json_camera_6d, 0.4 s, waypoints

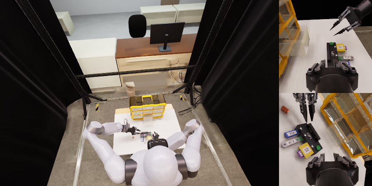R 161 451 1305, -10 -20 98, 46 -88 -13, 30. L 9 451 1331, 78 35 51, 7 77 -63, 27. Camera 1383, -3 -63 -78
{"right": {"position": [0.161, 0.451, 1.305], "rotation": [-0.880, -0.441, -0.177, 0.465, -0.876, -0.130], "gripper": 0.030}, "left": {"position": [0.009, 0.451, 1.331], "rotation": [0.619, -0.529, -0.580, 0.066, 0.772, -0.633], "gripper": 0.027}}

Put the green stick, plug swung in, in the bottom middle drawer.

{"right": {"position": [0.138, 0.483, 1.294], "rotation": [-0.654, -0.757, 0.014, 0.757, -0.654, -0.003], "gripper": 0.030}, "left": {"position": [0.009, 0.452, 1.331], "rotation": [0.619, -0.528, -0.582, 0.064, 0.772, -0.632], "gripper": 0.027}}
